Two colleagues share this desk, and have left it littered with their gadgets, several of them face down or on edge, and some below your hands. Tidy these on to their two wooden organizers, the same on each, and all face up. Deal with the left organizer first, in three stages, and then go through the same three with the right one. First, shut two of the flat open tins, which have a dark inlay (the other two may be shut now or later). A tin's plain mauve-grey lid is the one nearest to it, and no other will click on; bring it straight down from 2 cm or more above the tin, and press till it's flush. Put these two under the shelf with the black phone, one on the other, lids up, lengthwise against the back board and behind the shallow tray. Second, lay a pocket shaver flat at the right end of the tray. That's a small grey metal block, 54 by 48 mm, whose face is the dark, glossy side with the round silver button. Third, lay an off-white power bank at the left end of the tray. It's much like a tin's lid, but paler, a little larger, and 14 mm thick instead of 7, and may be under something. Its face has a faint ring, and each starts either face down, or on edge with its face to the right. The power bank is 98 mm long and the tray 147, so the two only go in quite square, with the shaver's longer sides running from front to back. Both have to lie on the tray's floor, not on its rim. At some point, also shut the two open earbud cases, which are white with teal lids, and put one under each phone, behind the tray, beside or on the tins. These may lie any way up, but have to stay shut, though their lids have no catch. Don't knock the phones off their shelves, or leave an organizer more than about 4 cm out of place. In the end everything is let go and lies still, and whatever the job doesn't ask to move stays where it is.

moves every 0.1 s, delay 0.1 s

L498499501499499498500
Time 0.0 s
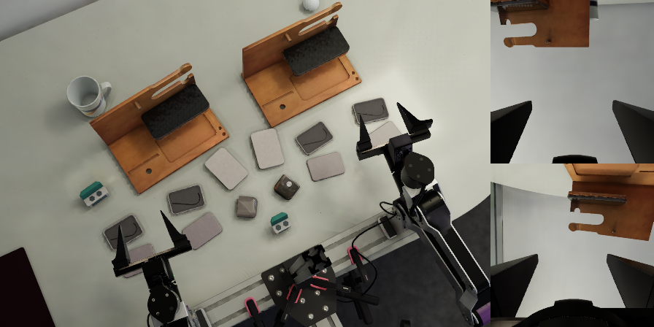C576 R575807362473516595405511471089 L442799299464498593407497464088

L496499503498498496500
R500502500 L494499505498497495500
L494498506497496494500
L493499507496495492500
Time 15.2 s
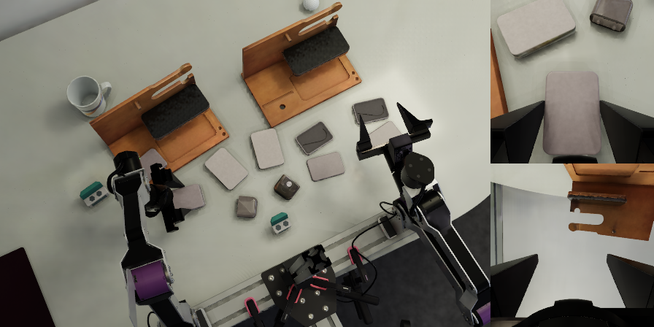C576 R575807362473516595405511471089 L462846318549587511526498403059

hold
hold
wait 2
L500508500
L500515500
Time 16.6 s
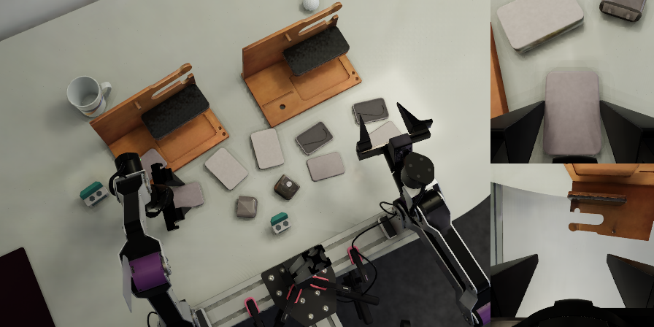C576 R575807362473516595405511471089 L462851320549586514526502403059

L500505496
L500506496
L500506496
L500505496
L500493497
L500482498499500500490
L494467505501497500490
L487455515503494501490
L477457522502489501490
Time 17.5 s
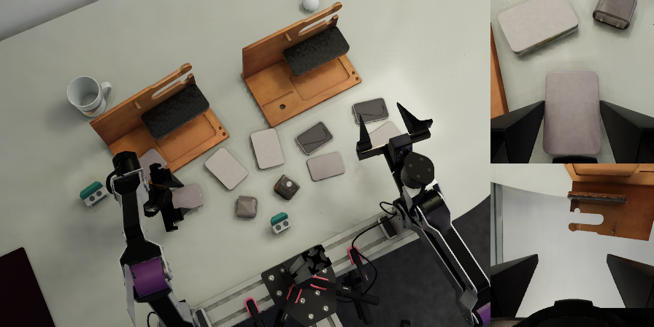C576 R575807362473516595405511471089 L461845319549586512528498404059

L471462527502486501490
L462474532501482500490
L457485535500479500490
L460500532500480500490
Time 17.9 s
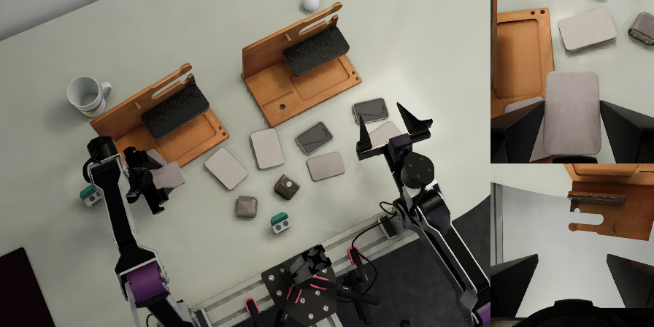C576 R575807362473516595405511471089 L449832329545586524547500412059

L465509527500483501490
L477517517499489500490
L487521510499494500490
L495514504499497500490
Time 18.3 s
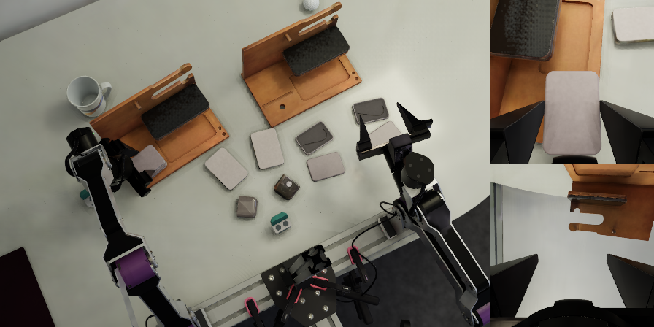C576 R575807362473516595405511471089 L438836339539586532564500423059

L498505501
hold
hold
hold
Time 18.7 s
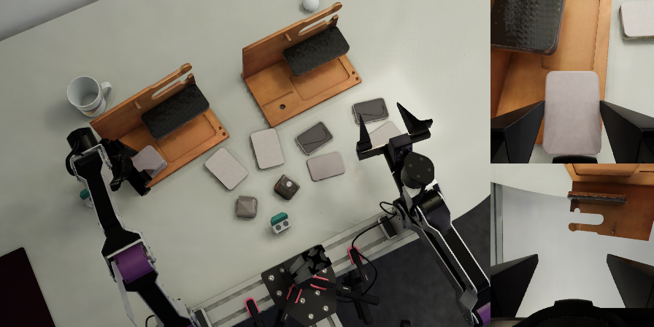C576 R575807362473516595405511471089 L437839339539586532564499424059

L500508501
L502517502
L503519500
L503517497
L502509498499500499514
